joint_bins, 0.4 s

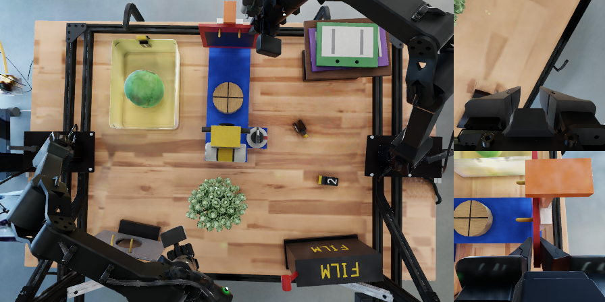R joints -42 125 117 -62 -17 -38, 301 -53 152, 1 44 -90, 100 -2 0, 7. L joints -32 126 115 -73 15 125, -280 100 115, -28 7 -96, -89 -39 24, 22. Camera -14 -5 737, 3 2 -100, 2 -100 -2

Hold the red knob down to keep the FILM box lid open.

135 114 106 138 131 135 0 133 125 125 143 133 98 57
